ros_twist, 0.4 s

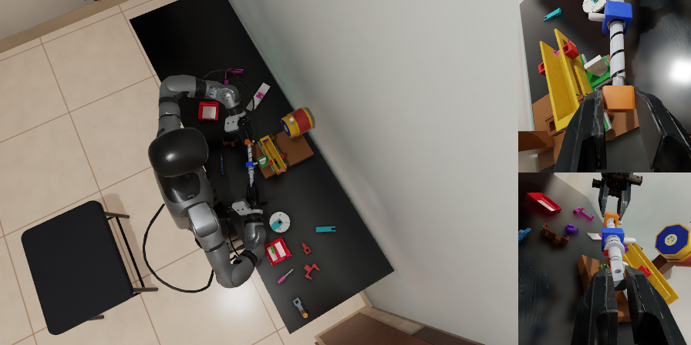R 185 -59 125, 38 93 -2, 74 -29 60, 10. L 242 96 137, -1 -80 -59, -84 32 -43, 24. Camera 87 -322 1257, 12 25 -96, 90 -44 0

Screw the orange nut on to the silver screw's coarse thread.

right_twist: {linear: {x: 0.000, y: 0.000, z: 0.000}, angular: {x: 0.00, y: 0.00, z: 0.00}}
right_gripper: {position: 0.000}
left_twist: {linear: {x: -0.005, y: -0.012, z: 0.000}, angular: {x: 0.00, y: 0.00, z: 0.00}}
left_gripper: {position: 0.000}
